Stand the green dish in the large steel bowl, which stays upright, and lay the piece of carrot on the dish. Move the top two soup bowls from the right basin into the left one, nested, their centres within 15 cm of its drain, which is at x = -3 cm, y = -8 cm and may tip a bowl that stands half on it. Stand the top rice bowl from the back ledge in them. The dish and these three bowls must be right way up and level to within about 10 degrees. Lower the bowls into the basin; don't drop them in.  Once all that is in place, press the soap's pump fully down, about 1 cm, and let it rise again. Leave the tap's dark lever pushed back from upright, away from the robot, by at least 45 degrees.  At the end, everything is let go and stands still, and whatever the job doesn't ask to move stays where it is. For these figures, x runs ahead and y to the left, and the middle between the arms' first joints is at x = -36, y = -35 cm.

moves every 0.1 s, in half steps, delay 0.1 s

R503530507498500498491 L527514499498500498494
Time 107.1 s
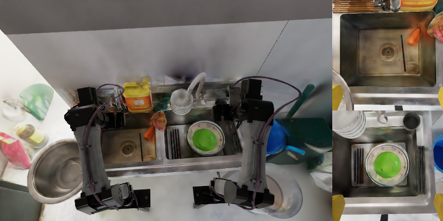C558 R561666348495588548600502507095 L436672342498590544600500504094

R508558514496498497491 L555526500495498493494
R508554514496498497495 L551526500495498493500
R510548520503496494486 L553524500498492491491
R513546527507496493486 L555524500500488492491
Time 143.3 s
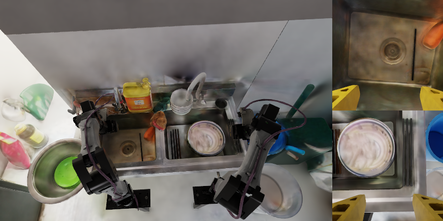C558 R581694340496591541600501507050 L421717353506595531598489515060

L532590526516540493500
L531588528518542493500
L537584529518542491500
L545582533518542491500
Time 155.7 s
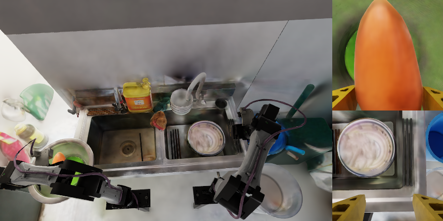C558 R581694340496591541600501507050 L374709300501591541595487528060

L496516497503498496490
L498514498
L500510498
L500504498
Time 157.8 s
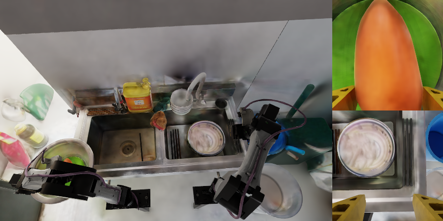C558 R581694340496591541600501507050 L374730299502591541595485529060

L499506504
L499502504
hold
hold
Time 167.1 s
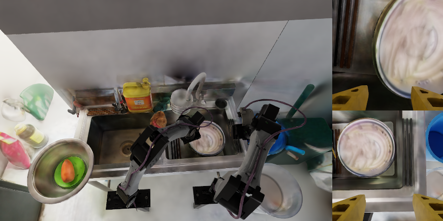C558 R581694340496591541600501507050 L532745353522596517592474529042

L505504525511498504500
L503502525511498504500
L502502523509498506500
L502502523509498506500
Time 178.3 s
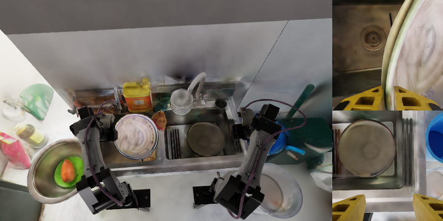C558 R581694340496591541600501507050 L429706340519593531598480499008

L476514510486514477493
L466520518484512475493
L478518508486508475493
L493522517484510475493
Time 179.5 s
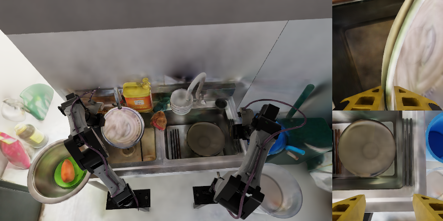C558 R581694340496591541600501507050 L410717364524594523596480483008

L534574460463510479493
L537592456459512478493
L537586454459510478493
L538590450459510478493
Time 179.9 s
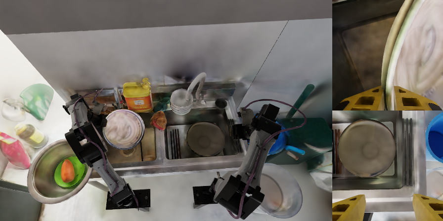C558 R581694340496591541600501507050 L409727366525596516595479479008

L539586444461508478493
L540588442462508476493
L543588437460508476493
L545570433460506474493
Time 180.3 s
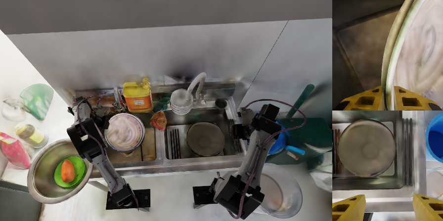C558 R581694340496591541600501507050 L409737367524596511595479476008

L546560431462506474493
L548550432464504475493
L548550432464504473493
L550550428462502472493
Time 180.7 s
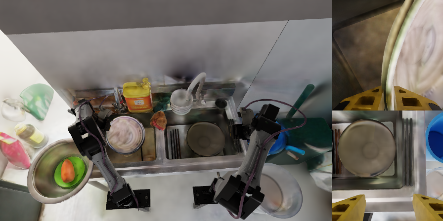C558 R581694340496591541600501507050 L408743368524597509594479473008

L551548426461502472493
L551544426461502472493
L551542426461502472493
L551542426462502472493
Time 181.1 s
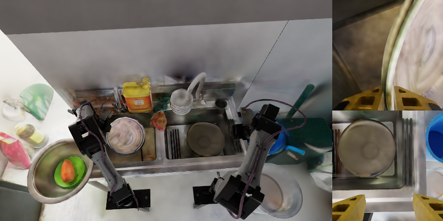C558 R581694340496591541600501507050 L408747368525596508594478473008

L551536426462502472493
L551528426462500474493
L551524426462500474493
L551522424462500472493
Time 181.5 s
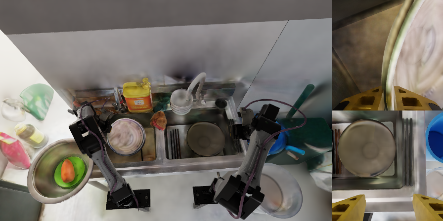C558 R581694340496591541600501507050 L408749368525596507593478472008

L551522424462500472493
L551522424462500472493
L551518426464500475493
L548506432468498476493
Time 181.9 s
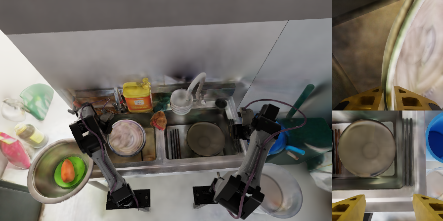C558 R581694340496591541600501507050 L409753366528596503593474473008

L542492441474498479493
L536486452477498481493
L532488459481500484493
L527488464484500487493
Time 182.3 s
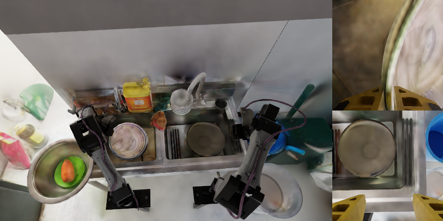C558 R581694340496591541600501507050 L411754362531595498592469474008

L522490472486500489493
L517492477489500492493
L512494482491500494493
L506496489494500497493
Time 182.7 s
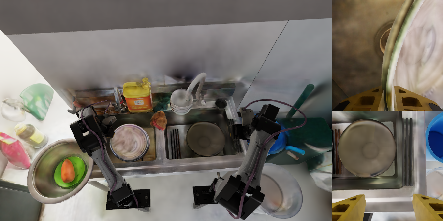C558 R581694340496591541600501507050 L414753359536593493590464476008

L503498494
hold
hold
hold
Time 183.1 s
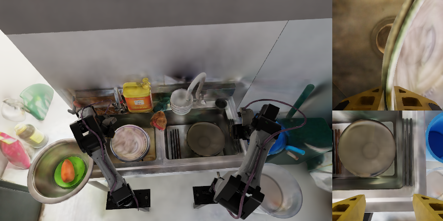C558 R581694340496591541600501507050 L415752358537593492590462477008

L501518496499500496493
L504536491498500491493
L506548489498500489493
L508552489498500489493
L501546494
L496538499
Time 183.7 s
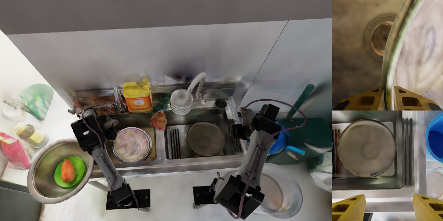C558 R581694340496591541600501507050 L417758356541590488588457477008

L493526503
L493516503
L494510501504500501514
L496510497
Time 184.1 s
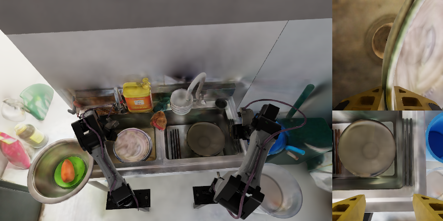C558 R581694340496591541600501507050 L417761357542590489587456477009

L494510497
L486514499503502507489
L482514499502502511489
L482514501502502511494
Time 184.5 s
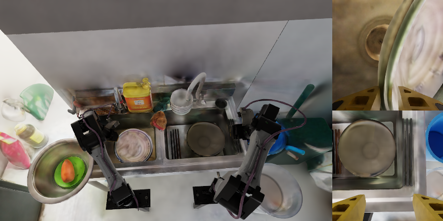C558 R581694340496591541600501507050 L419761356546588490586453478013

L483512503500502510500
L485508503500502508500
L485506503500502508500
L485512505500502508500
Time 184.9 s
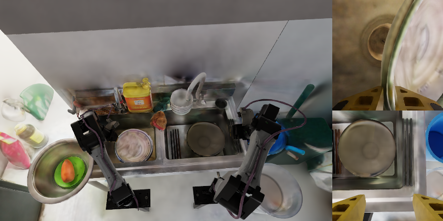C558 R581694340496591541600501507050 L418762356544589490586455478010

L483520505500502508500
L483528505502502509500
L483534505502500509500
L487532504501500506500
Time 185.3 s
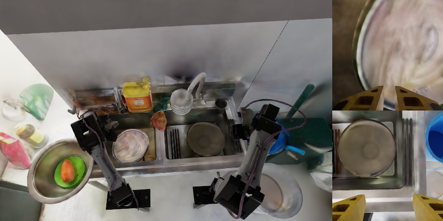C558 R581694340496591541600501507050 L415763357540591491588459476010

L490534500
L493534497497500504500
L493534497499500504500
L492528498
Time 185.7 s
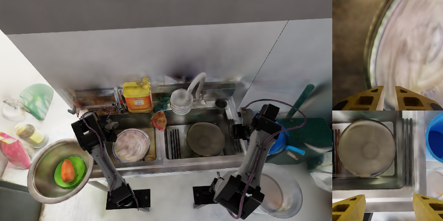C558 R581694340496591541600501507050 L415766358539592491589461476010

L493528497499498504500
L494530497499498504500
L495528495
L497524493498498502523
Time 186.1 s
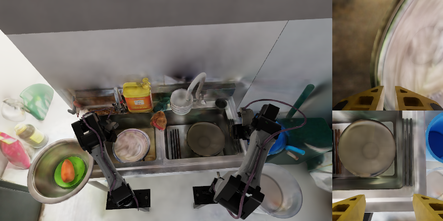C558 R581694340496591541600501507050 L414768358536593493589463475010

L497520493498498502523
L499518494496498501512
L499516494
L499514494
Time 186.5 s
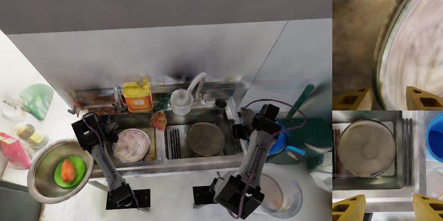C558 R581694340496591541600501507050 L413769358536593493590463475032

L499512496
L498506498
hold
hold
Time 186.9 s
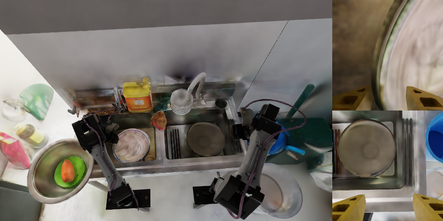C558 R581694340496591541600501507050 L414771357536593491590463475032

hold
L487478504500498500506
L477454506500500500505
L485424501508494502506
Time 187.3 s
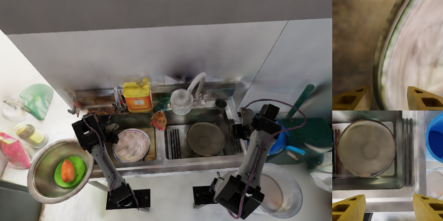C558 R581694340496591541600501507050 L413770357536593491590463476036

L499398494516490503500
L535374478525484507500
L554354482537478511500
L566354486546474513500
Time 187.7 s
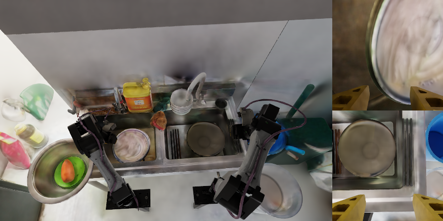C558 R581694340496591541600501507050 L414759352534594496592466481040

L568360495551472512500
L579372503549472509500
L585378504548472507500
L596386508544476506500
